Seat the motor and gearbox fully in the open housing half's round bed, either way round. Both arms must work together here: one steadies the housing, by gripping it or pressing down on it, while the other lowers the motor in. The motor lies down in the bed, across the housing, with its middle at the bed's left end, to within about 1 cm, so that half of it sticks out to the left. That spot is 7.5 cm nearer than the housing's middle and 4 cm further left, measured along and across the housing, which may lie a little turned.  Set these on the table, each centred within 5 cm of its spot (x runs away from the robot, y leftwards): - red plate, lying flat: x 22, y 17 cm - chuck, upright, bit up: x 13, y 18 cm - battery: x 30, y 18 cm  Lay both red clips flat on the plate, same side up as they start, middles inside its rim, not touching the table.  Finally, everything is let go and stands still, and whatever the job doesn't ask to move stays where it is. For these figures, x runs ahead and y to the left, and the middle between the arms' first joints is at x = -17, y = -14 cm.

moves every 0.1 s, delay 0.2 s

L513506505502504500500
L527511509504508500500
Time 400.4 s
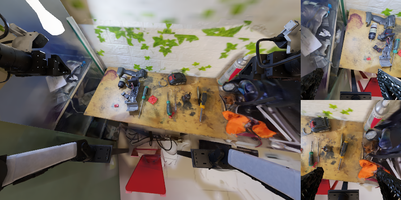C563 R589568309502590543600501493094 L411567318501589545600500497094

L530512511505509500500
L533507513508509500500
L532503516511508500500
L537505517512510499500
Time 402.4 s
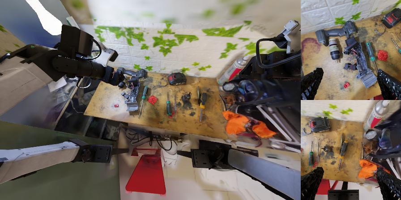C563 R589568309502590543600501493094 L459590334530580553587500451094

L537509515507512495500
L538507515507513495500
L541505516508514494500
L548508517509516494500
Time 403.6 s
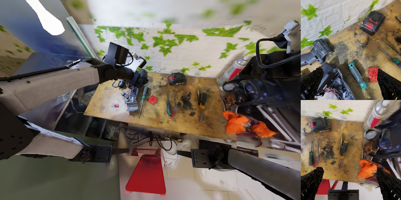C563 R589568309502590543600501493094 L488608343551573545569497428094

L544492516510514492500
L544494515509514491500
L546494516509515491500
L553495519510517490500
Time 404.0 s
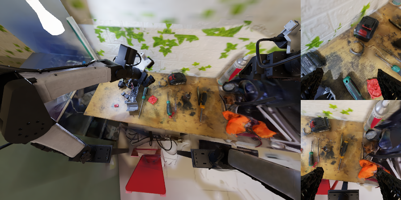C563 R589568309502590543600501493094 L498611347558569542561497421094

L544495513509514491500
L543496511508515491500
L546496512508515491500
L553497517509517490500
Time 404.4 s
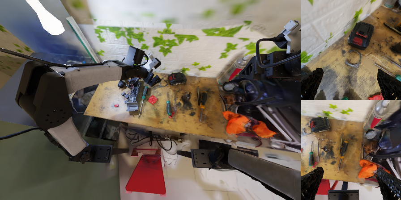C563 R589568309502590543600501493094 L509615351566566537552496415094

L543497510508514491500
L542499507507515491500
L543499508507515491500
L547498512507516490500
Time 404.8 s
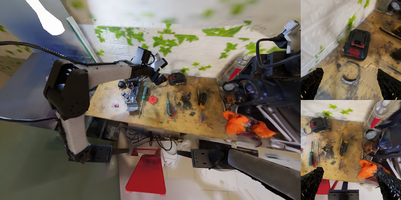C563 R589568309502590543600501493094 L519619355572561532543496410094

L542500508506514491500
L535500503505513492500
L531498502505512493500
L528496502505511494500
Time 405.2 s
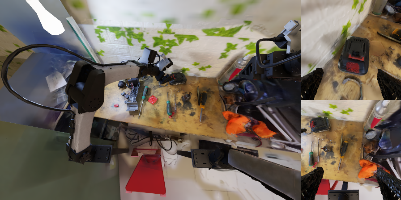C563 R589568309502590543600501493094 L529622359578556526534496406094

L525496501505510494500
L521499498503509495500
L519502497502509496500
L518502497502508497500
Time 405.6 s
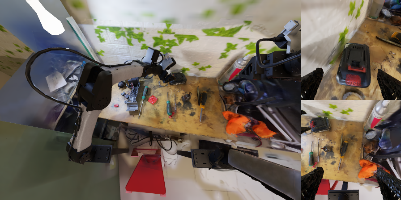C563 R589568309502590543600501493094 L534622362582552524529498404094

L518502497502508497500
L517503496502508497500
L514504494501507498500
L511505493500507499500
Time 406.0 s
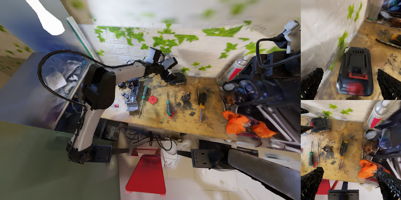C563 R589568309502590543600501493094 L538622363584549522526499403094

L509504492500506499500
L509502493500506499500
L508503493500505499500
L508503493500505499500
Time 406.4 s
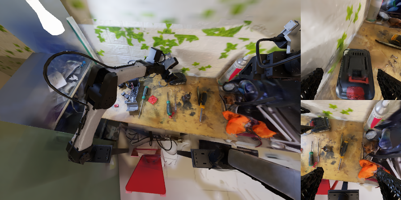C563 R589568309502590543600501493094 L538622363584549521525499403094

L506504493500504500500
L504503495500503500500
L502501497
hold
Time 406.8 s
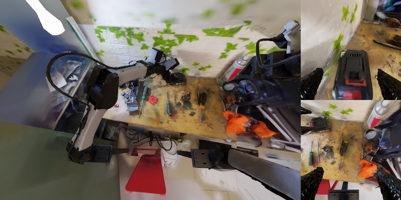C563 R589568309502590543600501493094 L540623361585549518521499402094

hold
L499499502
L499499502
hold
hold
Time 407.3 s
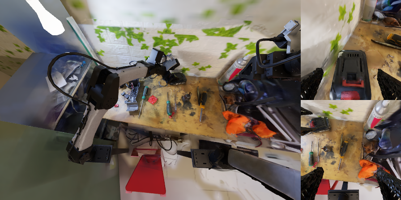C563 R589568309502590543600501493094 L541623361586548517520499402094

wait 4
L502511500
L504519499500501500500
L505525498
L505518499
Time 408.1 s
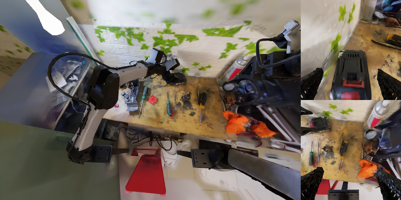C563 R589568309502590543600501493094 L541625361585549517520498402094

L506509500503501498500
L507503500504501497500
L507503501504501496500
L506506500504501497500
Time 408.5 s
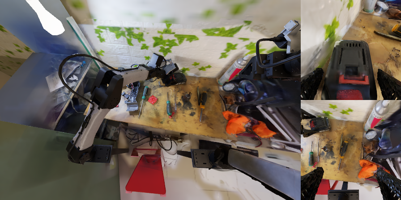C563 R589568309502590543600501493094 L540632361584551515520496402094

L505508499503501497500
L505508498503501498500
L505508498503501498500
L504508498502501498500
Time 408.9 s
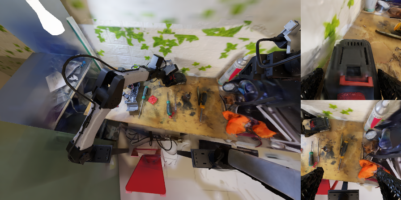C563 R589568309502590543600501493094 L541634361585551516520497402094

L504507497502501498500
L504504497502501498500
L504501498503501498500
L504501497503501498500
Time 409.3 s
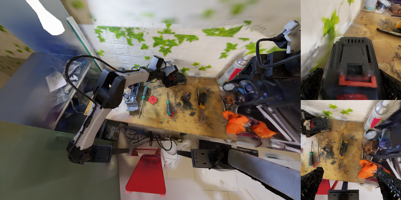C563 R589568309502590543600501493094 L541636361585551516520497402094

L504501497502501498500
L503503496
L502502497
L501502498
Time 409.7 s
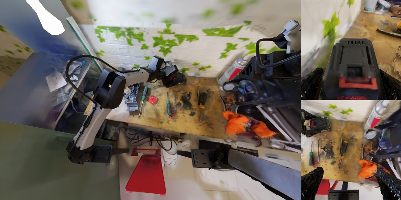C563 R589568309502590543600501493094 L542636361586549516520498402094

hold
hold
L499502500
hold
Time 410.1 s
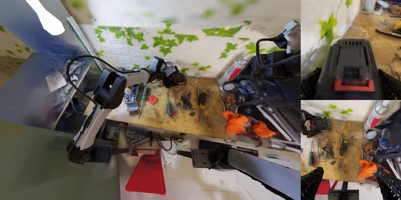C563 R589568309502590543600501493094 L542636361586548516519499402094

hold
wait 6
L499500500500500500460
L499500500500500500460
L499500500500500500460
